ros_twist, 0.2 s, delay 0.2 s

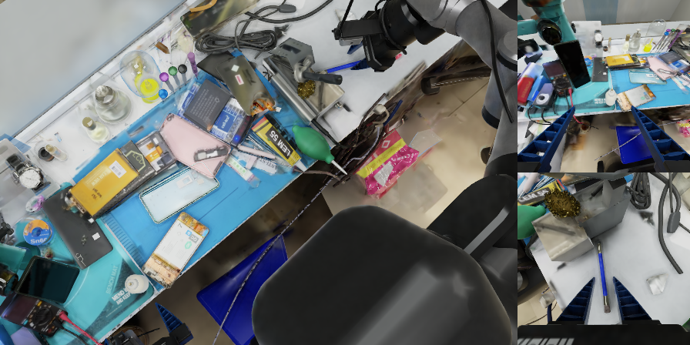R 357 -457 32, 22 34 -91, 84 -54 0, 33. L 246 225 145, 81 -10 -58, -13 -99 0, 101. Camera 155 13 1157, 14 -13 -98, -68 -73 0

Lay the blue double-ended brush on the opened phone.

right_twist: {linear: {x: -0.001, y: 0.004, z: -0.016}, angular: {x: 0.00, y: 0.00, z: 0.00}}
right_gripper: {position: 0.033}
left_twist: {linear: {x: 0.000, y: 0.000, z: 0.000}, angular: {x: 0.00, y: 0.00, z: 0.00}}
left_gripper: {position: 0.101}
